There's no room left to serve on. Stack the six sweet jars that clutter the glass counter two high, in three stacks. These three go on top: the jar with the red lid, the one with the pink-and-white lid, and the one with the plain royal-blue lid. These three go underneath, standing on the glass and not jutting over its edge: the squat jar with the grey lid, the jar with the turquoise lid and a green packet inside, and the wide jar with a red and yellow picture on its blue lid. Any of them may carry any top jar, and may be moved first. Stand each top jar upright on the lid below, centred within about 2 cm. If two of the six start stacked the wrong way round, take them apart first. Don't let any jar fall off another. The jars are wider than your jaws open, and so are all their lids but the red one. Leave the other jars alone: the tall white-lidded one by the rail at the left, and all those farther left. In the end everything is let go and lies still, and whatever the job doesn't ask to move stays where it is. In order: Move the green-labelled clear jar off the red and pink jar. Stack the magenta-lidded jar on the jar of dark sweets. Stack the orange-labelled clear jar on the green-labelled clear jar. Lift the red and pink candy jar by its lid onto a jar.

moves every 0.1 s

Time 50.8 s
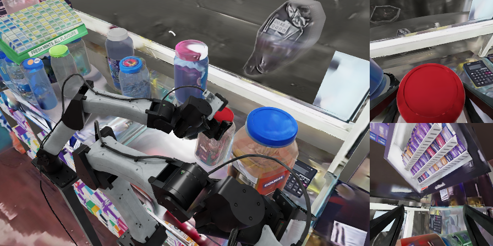C544 R553626302593537498467581452090 L527652417569534564566509425084

L424403505499495485490
L423414506499495486490
L423426510500496489490
L425433514500496490490
L425436521500496490490
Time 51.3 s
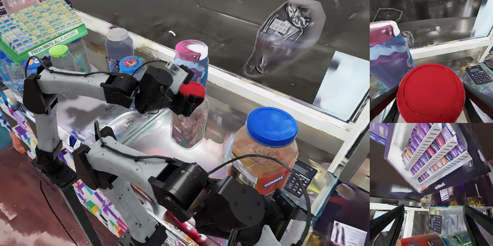C544 R553626302593537498467581452090 L502631420570531565566506425084

L425437528500496490490
L427440533500498491490
L429443538500498491490
L434447541501499492490
L438452540501501493490
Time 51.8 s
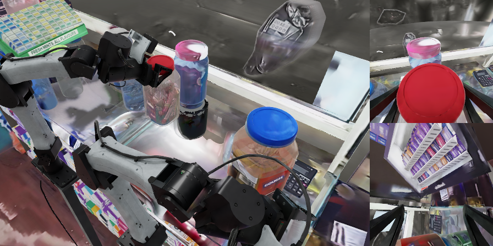C544 R553626302593537498467581452090 L478614434569529566569503427084

L443447543502501492490
L446442543502502490490
L455443545503502491490
L460443544504503490490
L467450546504504491490
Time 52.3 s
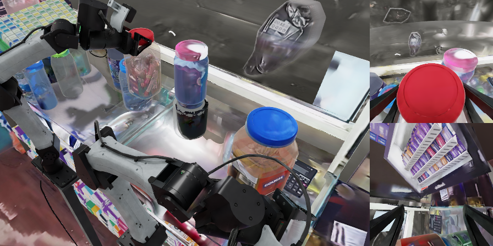C544 R553626302593537498467581452090 L462603458565530570572502431084

L475460547503505494490
L479464548504506495490
L483468547504507496490
L481468545504508495490
L480464544506508494490
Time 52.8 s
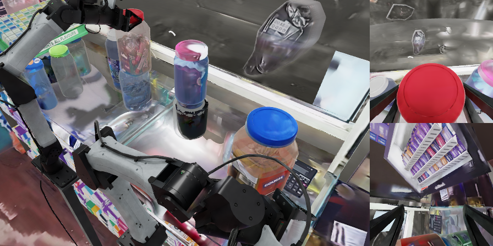C544 R553626302593537498467581452090 L451599487563533571575501434084

L479463542507509494490
L480466539507510494490
L485476531507511495490
L490484524507511495490
L494492506506510496490
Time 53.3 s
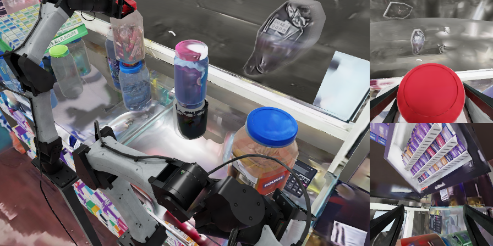C544 R553626302593537498467581452090 L443600510565533568573499431084

L495494493507509496490
L499496486505507496490
L500493482504506497490
L499487481504505497490
L499486483503504497490
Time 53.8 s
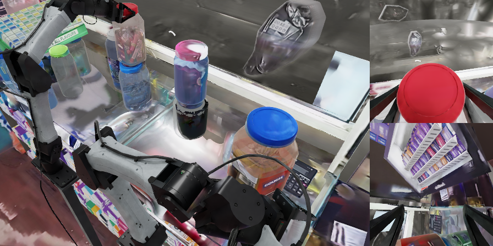C544 R553626302593537498467581452090 L443605512569532565569500428084

L499486484503503497490
L498486484503503497490
L498486484503503497490
L498486484503503497490
L499486486502502497490
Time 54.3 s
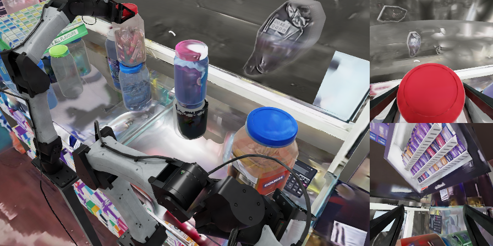C544 R553626302593537498467581452090 L443604510570531564568500426084

L499487490502501497490
L498487493502500497490
L497488494502500498490
L498489496502500498490
L499492498
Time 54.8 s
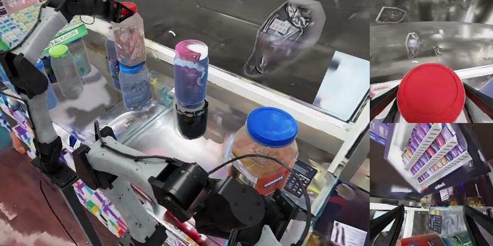C544 R553626302593537498467581452090 L443603508571530564567499426084

L500495500
L500496500
L499496501
L496497500
L493498499
L494502498
L495508499
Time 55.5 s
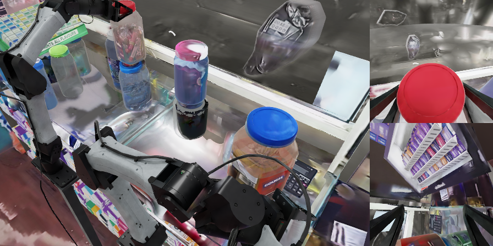C544 R553626302593537498467581452090 L442600507572527564567500426084

L497514501
L499518503
L499516504
L499512503
L498507502499499501515
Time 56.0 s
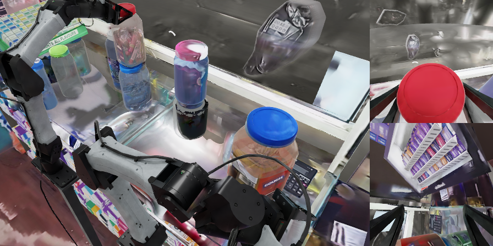C544 R553626302593537498467581452090 L442603507572527564567499425084

L498506502499499501515
L498507502499499501512
L500518506496499503500
L502525511494499504500
L503526512494499504500
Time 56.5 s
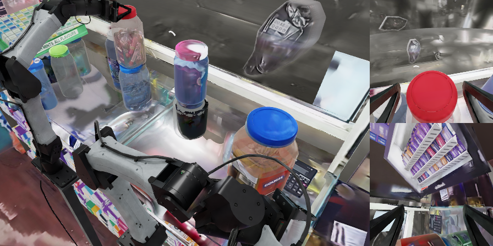C544 R553626302593537498467581452090 L441598504572523565567501426098

L496521505495500504500
L488515497495500503500
L481503487
L476492478
L473484474503500500500
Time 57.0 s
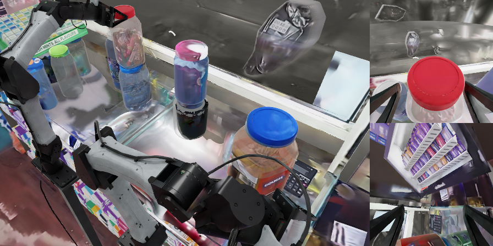C544 R553626302593537498467581452090 L435604503571530564567497426098

L475481474504500500500
L477480470504501500500
L479483466503502500500
L476481458503502500500
L473478451503502500500
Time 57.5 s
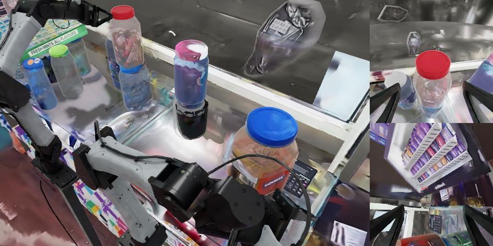C544 R553626302593537498467581452090 L426600493570530565569497427098

L478479458504502500500
L485481468505503500500
L494487482504503500500
L498490490504502500500
L500490492504502500500
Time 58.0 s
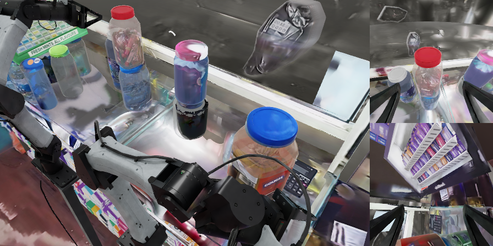C544 R553626302593537498467581452090 L420596483571530564568497427098

L499490493504501500500
L499490493504501500500
L499490493504501500500
L499490493504501500500
L500491494503501500500
L500493495
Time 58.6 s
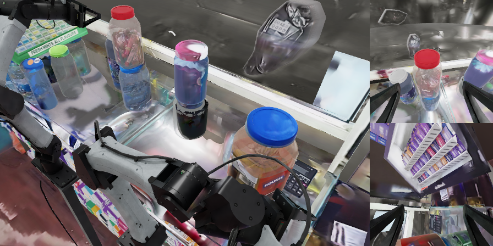C544 R553626302593537498467581452090 L419594482571528565567499426098

L500497498
hold
hold
hold
hold
